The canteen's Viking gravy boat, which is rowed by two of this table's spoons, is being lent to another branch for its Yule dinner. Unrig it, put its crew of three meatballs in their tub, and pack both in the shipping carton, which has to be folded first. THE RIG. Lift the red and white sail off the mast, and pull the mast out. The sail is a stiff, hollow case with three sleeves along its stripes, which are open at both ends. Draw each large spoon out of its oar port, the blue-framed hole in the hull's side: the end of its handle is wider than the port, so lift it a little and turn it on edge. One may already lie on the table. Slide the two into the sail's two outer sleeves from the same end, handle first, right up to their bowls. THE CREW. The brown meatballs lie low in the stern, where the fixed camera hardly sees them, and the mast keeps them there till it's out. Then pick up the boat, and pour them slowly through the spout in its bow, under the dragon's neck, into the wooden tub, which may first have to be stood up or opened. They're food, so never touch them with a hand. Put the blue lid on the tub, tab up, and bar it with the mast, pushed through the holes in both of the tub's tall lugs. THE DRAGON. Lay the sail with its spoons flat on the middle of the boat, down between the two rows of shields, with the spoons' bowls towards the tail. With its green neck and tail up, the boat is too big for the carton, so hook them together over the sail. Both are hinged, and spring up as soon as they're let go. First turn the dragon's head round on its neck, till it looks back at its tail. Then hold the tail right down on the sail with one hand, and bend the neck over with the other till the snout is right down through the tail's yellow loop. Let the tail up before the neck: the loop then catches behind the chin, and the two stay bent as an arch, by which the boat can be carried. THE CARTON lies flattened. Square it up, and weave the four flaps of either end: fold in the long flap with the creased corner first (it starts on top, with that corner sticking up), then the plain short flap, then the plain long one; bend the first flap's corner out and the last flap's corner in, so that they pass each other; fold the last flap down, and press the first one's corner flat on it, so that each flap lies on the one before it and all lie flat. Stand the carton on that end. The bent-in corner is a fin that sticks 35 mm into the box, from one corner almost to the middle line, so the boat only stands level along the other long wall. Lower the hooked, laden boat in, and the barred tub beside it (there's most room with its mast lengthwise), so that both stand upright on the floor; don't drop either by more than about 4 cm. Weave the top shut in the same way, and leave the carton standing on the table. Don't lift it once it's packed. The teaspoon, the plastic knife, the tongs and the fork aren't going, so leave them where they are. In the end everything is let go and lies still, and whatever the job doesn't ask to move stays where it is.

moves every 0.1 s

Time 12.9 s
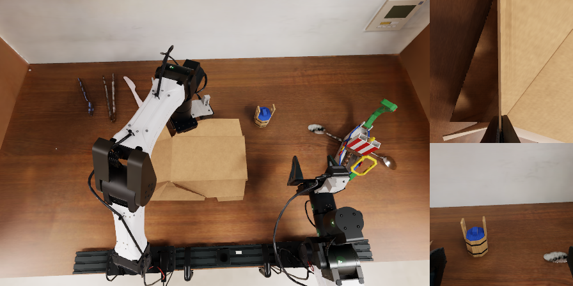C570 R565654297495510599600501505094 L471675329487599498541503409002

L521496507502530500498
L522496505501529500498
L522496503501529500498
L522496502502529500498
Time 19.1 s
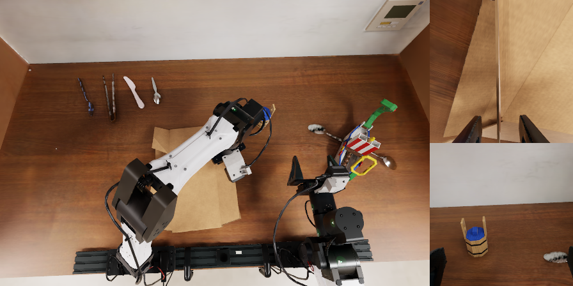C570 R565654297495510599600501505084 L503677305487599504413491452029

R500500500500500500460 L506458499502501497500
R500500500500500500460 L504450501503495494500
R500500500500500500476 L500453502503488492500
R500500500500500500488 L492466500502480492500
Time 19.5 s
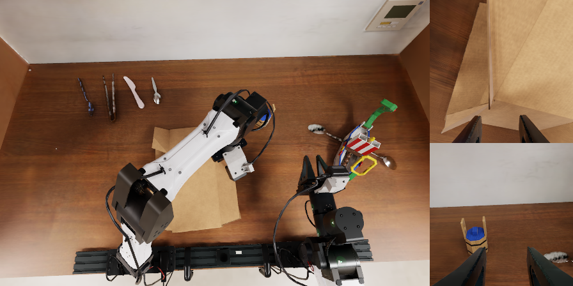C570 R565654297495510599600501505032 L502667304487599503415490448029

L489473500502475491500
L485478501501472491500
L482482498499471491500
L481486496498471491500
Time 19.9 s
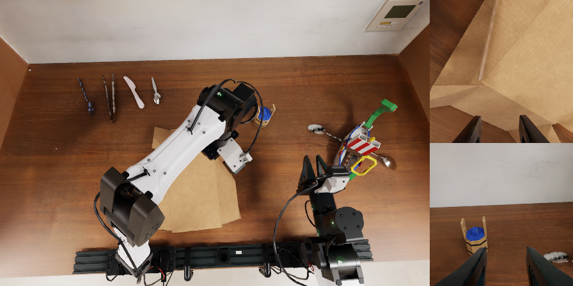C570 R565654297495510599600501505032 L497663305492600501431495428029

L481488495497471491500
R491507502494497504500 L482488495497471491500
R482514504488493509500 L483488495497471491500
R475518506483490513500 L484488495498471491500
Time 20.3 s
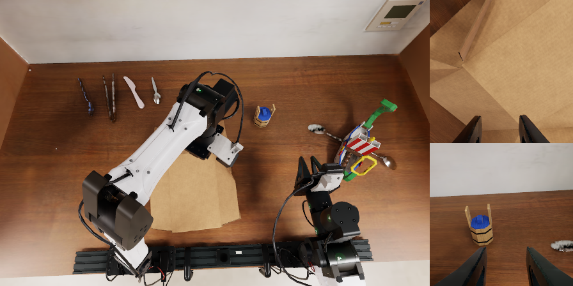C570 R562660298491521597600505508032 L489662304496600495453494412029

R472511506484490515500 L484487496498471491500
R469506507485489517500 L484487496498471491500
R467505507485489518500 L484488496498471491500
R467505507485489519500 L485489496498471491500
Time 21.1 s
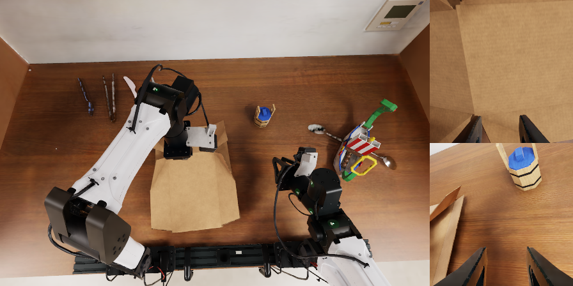C570 R546675302463553576590540517032 L476662302509599490508489401029

R462504507485487519500 L486492498499471491500
R462504508485487519500 L485493498499471491500
R462505507484487519500 L485493498499472491500
R462505507483487519500 L486494498499472492500
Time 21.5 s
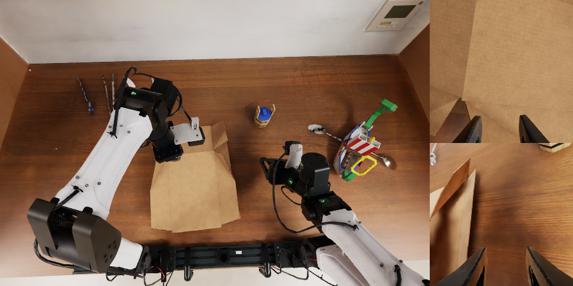C570 R537683303447560559581557515032 L469662301516598491535486407029

R461504507484487519500 L486495499499472492500
R461505507484487519500 L486495499499472492500
R462506506483487519500 L485495499499471492500
R462507506483487519500 L485495498499472492500
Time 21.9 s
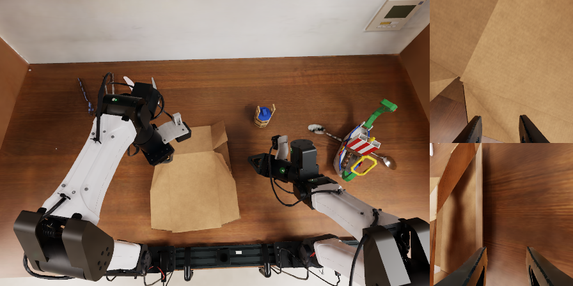C570 R527689305432561541569572509032 L462664300522597494559482421029

R463505506483487519500 L485495499499472492500
R471500504489489515500 L492494500500480493500
R480493502495493510500 L492494500500480493500
R487490500499495507500 L489495500500478493500
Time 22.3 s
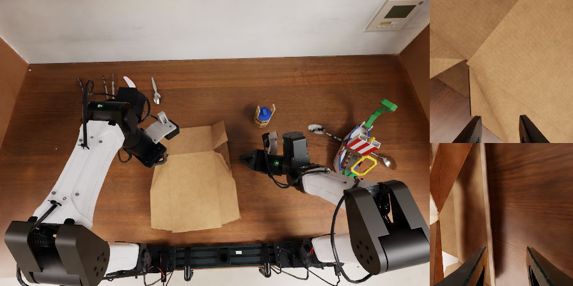C570 R521692306423557528560580503032 L458665300527596497574477437029

R490490502501496505500 L491494501501482494500
R491491503501497504500 L492493501501482494500
R492492504502498503500 L493493501501483494500
R493493504502498503500 L491494501501482494500
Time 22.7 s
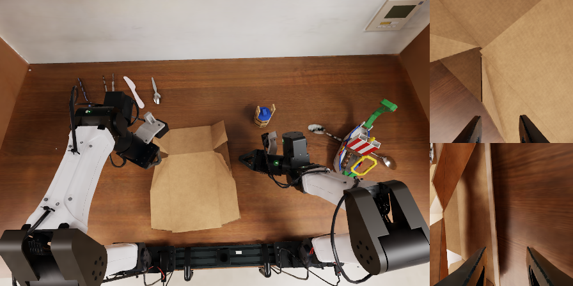C570 R520692306421556527559581504032 L454666299530596500584474452029

R493493504501498502500 L495493502502487495500
R493494503501498502500 L496493502502489495500
R494494503501498502500 L495493502502489495500
R494494503501498502500 L493493502501487495500
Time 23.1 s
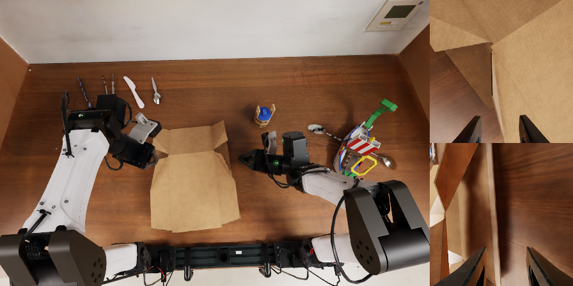C570 R520692306421555527558581504032 L451667299531595502588472462029

R494494503501498502500 L493493501501487495500
R494494503501498502500 L495493502502488496500
R494494503501498502500 L498492502503492496500
R494495502 L500492503503495497500
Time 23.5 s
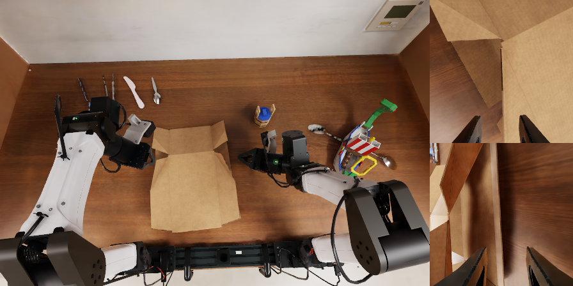C570 R519691307421554527558581505032 L449667298532595504591470471029

R496498500 L501492503503497497500
R498499500 L501492503503498497500
L501492503504498497500
L501492503504498498500
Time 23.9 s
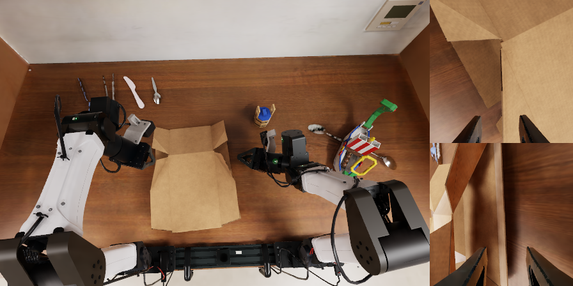C570 R519690307420554527557582506032 L449667298533594504591470471029

L501492503503498498500
L500492503503498498500
L500492503503499498500
L500492503503499498500
L500492503503499498500
L500492503503498498500
L500492503503498498500
R491506504 L504501504503499498500
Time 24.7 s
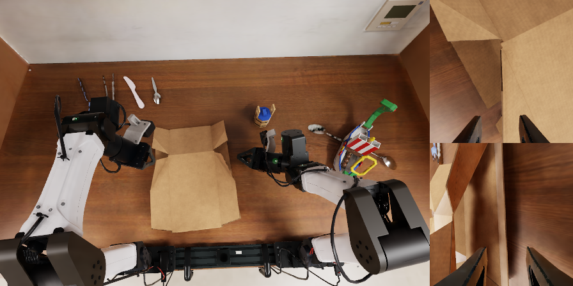C570 R518690307420554526557582506032 L449667299533594504591470472029

R482511508500499500500 L507510505502499499500
R486510507 L507508503
R489510508 L508510503
R489509510 L507512504
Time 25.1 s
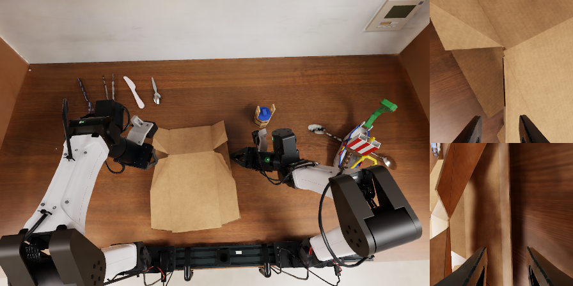C570 R512693308418552523555583508032 L451671300533594506591470472029

R488510510 L508514503
R494509507500502498500 L506509502499499500500
R496506506500503498500 L505508502
R495504506501503498500 L504507503
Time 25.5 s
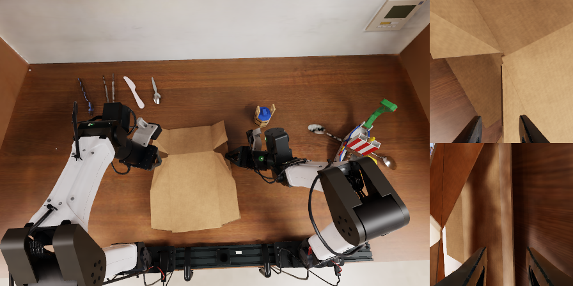C570 R509695309418553523555583507032 L452675300532594506591470472029

R493504504501502498500 L503508503499499500500
R494505504501502498500 L504507503
R495504504501503498500 L504507503
R495504505501503498500 L504507502
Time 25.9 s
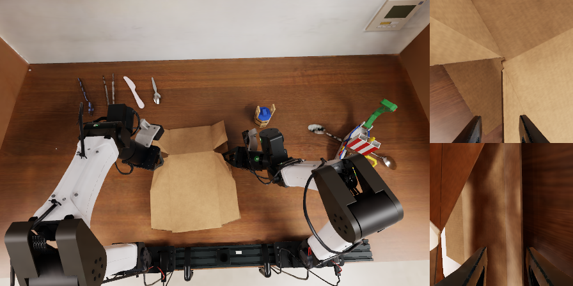C570 R506696309418553522555583507032 L453678301532595506591471472029

R496504505501503498500 L503507502499499500500
R499503505501503498500 L502504502
R501502505502503498500 L501502502
R502501505502503498500 L501500502
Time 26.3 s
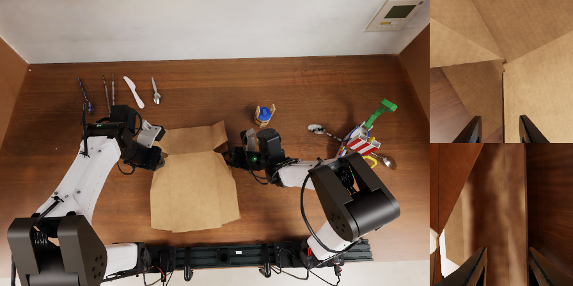C570 R504697309418553522556583507032 L454679300532595505592471473029

R502502505502503499500 L501500502
R503502504502502499500 L501500502
R503503503501502498500 L501499503
R503503502501502498500 L501499503
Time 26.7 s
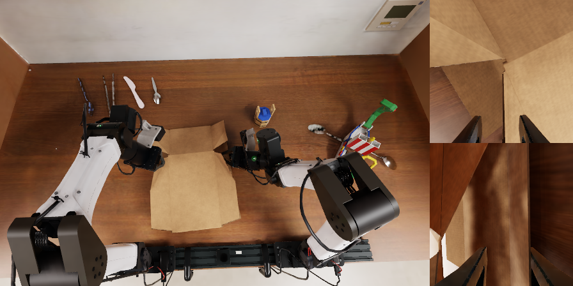C570 R504696310418553523555583507032 L454679300532595505592471473029

R503502502501502498500 L501499502
R504503502501502498500 L501499503
R504503502501502498500 L501499503
R503503502501502498500 L501499503
R503503502501502498500 L501499503
R504503502501502498500 L501499502
R504503502501502498500 L501498502
R503503502501502498500 L501498502
R503502502501502498500 L501498502
R504502502501502498500 L501498502
R504502502 L501498502
R504502502 L501498502
R504502502 L500498502
R504502502501502498500 L500498502
R503502502 L500498502
R503502501 L500498502
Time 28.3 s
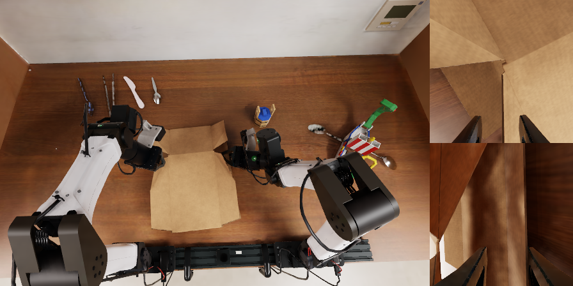C570 R504697310419553524556582507032 L454680301532595504592471474029

R502501500 L500498502
R502501500 L500498502
L500498502
L500498502
hold
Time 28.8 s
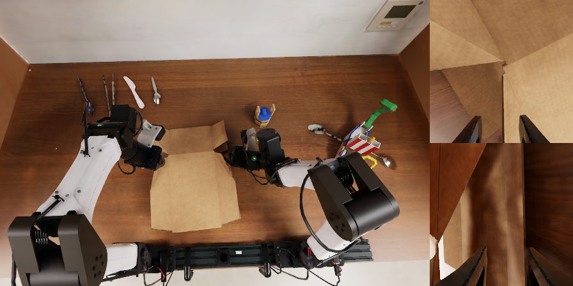C570 R504697310419554524557582507032 L454679301532595505592471473029

hold
hold
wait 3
R501500499500500500469 L500500500500500500471
R500499499500500500469 L500500500500500500471
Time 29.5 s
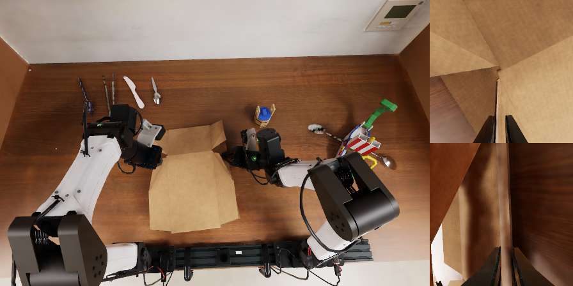C570 R505697311419554525557582507007 L454679301531595505592471473006

R500499499500500500491 L500500500500500500491
hold
hold
hold
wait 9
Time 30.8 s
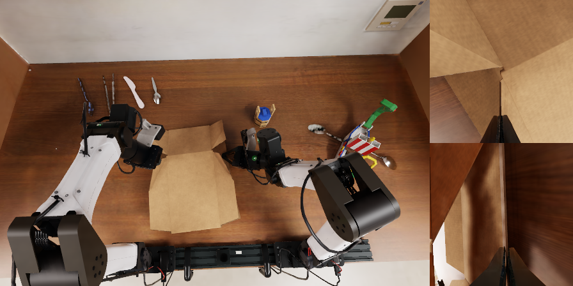C570 R505696311419553524556582507004 L453679301531595505592471473003

L501488508
L500476516
L498468526
L496466531
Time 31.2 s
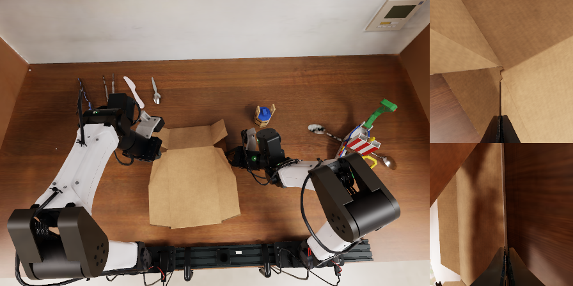C570 R505697311420554525557582507003 L455672306534594502591467475003

L493469536503501502498
R499500498 L491471539504501504498
R499499498 L489476541504501505498
R499499497 L488480544504500505498
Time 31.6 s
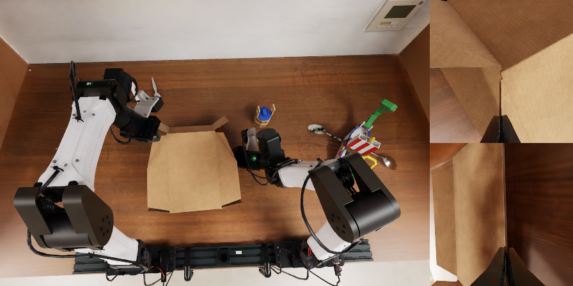C570 R505697311421555526558581506003 L455663317536593501590466474003

R499500497 L487486546504500505498
R499500497 L486491547504500505498
R498500496499498502498 L485497546505500503498
R498500496499498502498 L485501543506500501498
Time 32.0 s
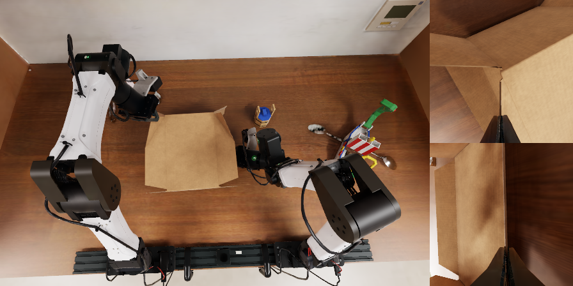C570 R505697312421555527558581506003 L453660331535593504590467471003

R498500496499498502498 L488503529505499500498
R498500496499498502498 L491504514509500494498
R498500496499498502498 L492505506513500489498
R498500495498498502498 L493507498514500485498
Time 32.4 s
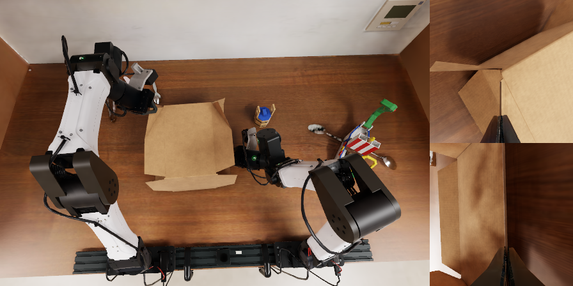C570 R505697312421555527558581506003 L451662338544589515586463466002

R498500496498498502498 L494507491513498483498
R498500496499498502498 L495508490513497483498
R498500496499498502498 L496508489512496483498
R498500496498498502498 L497508489511494483498
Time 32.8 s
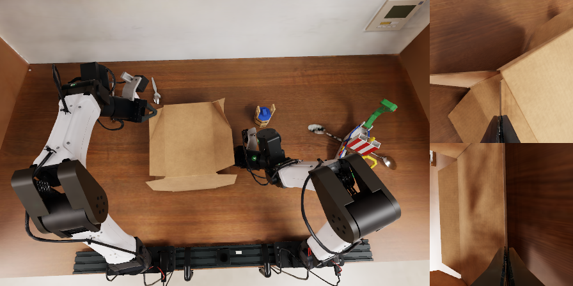C570 R505697311421555527558581506003 L451664338561573531578451461002

R498500496498498502498 L498508489511493483498
R498500496499498502498 L499507488510491483498
R498500496499498502498 L500507488508490484498
R498500496498498502498 L499505489504493490498
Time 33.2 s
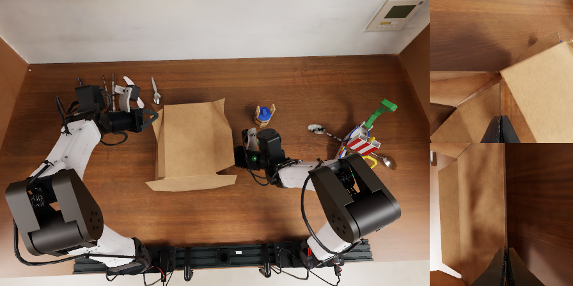C570 R505697311421555527558581506003 L452666336571553546570440461002

R498500496498498501498 L499505490503492490498
R498500497499498501498 L500506492504490488498
R498500497499498501498 L499505492502491491498
R498500497499498501498 L500505492501490490498
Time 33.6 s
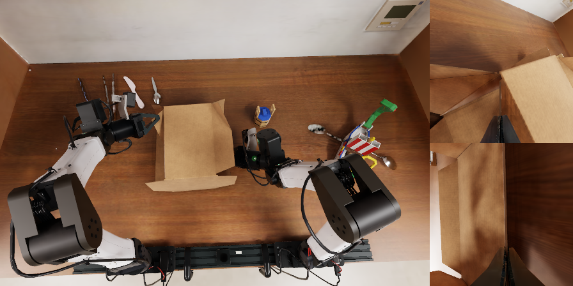C570 R505697311421555527558581506003 L453667336574539554563431464002

R498500496498498501498 L501505493502488488498
R498500497499498501498 L500505493500490491498
R498500497499498501498 L498504494498494497498
R498500497499498501498 L497503496498496502498
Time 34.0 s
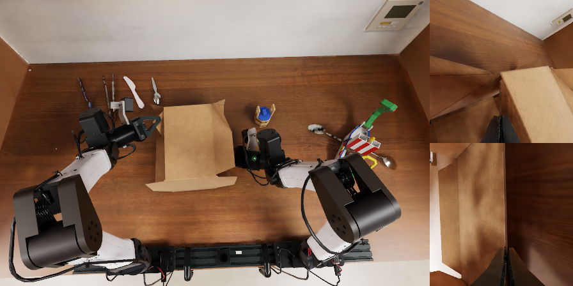C570 R505697311421555527558581506003 L454668335574530560558425466003

R498500497499498501498 L497503497499496502498
R498500497499498501498 L497503497499496502498
R498500497499498501498 L497504497499496502498
R498500497499498501498 L497503497499497503498
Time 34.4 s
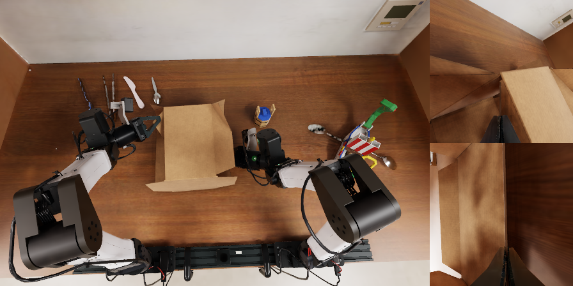C570 R505697311421555527558581506003 L454668335574530560557425467003

R498500497 L496503497499497503498
R498500497 L496503497499497503498
R498500497 L497503497499497503498
R498499498 L497503498499497503498
R498499498 L497503498499497503498
R498499498 L496503498499497503498
R498499498 L496503498499497503498
R498499498 L497503498499497503520
R498499498 L497503498499497503520
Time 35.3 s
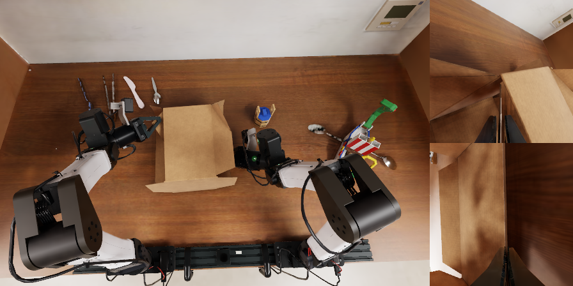C570 R505697311420554526557582507003 L454668334574530560557425467014

L496503498500497503513
L496502499500496503500
L497502498500497503500
L497502498500497503500
L496502499500497503500
L496502499500497503500
L496502499500497503500
L497502499500497503500
L497502499500497503500
L497502499500497503500
L496502499500497503500
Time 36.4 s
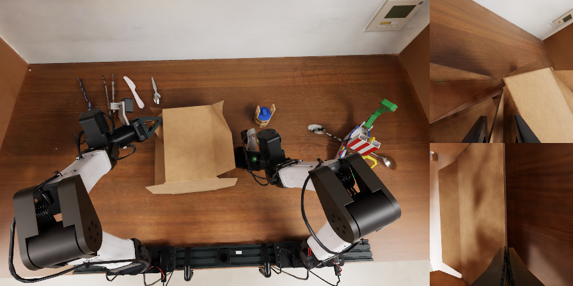C570 R505697310420554525557582507003 L454668334574531560557425468021

L496502499500497503500
L497501499500497503500
L498501499500498502500
L497500500501498502500
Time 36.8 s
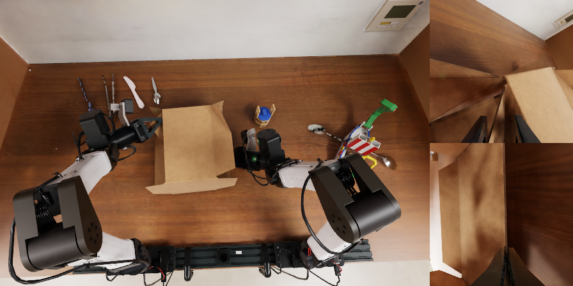C570 R505697310420554525557582507003 L454669334573531561558425468021

L497500500501498502500
L498500500
hold
L498500500
L498500500
L498499500
L498499501
L498499501
L498498501
L486496492499499501500
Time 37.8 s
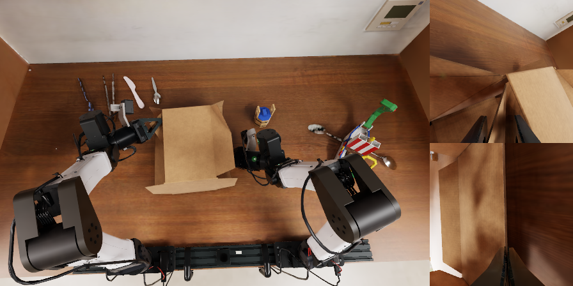C570 R505697310420554525557582507003 L453670333573532561558425470021

L474493484
L465487480501500502500
R501500502 L468485477499503503500
R501500502 L474486475496506504500
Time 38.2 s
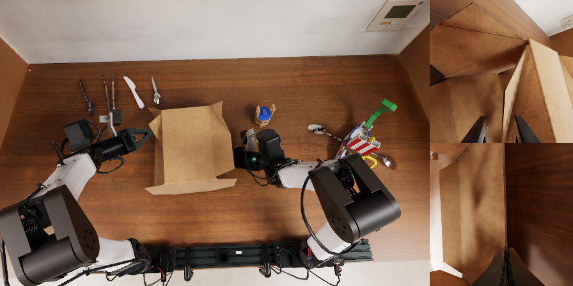C570 R504697310419554524557582507003 L445671322574540555554417487021

R501500502 L479488477496508506500
R501500502 L481492480497508507500
R501500502 L485497492502507508500
R501500502 L485505492499506508500
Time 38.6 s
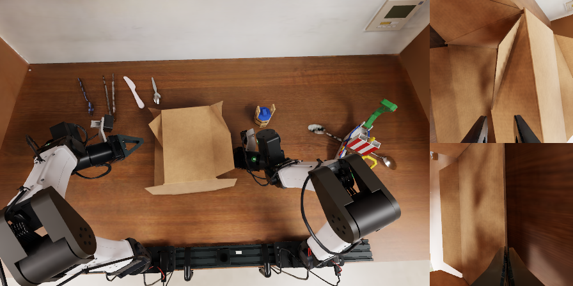C570 R504697310419554524557582507003 L442668314577545545554416493021

R501500502 L486508488494505506500
R501500502 L485508487492504505500
R501500502 L486507494497504506500
R501500502 L487507495497504505500
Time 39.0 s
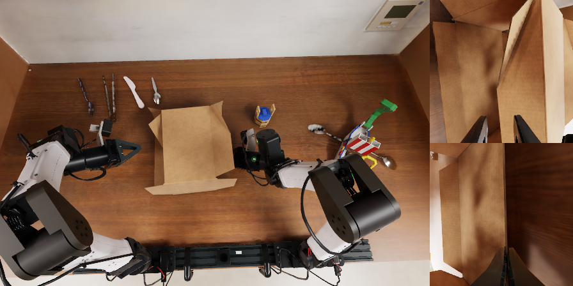C570 R504697310419554524557582507003 L440669309578550538554416499021

R501500502 L489506494496503504500
R501500502 L489507494496502504500
R501500502 L489506495496502503500
R501500502 L489506495495502503500
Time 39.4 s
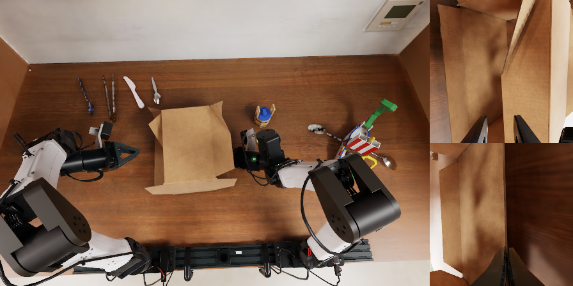C570 R504697310420554525557582507003 L439670306578553533555416503021

L489506495495502503500
L490506494495502503500
L491505497497501502500
L491504500
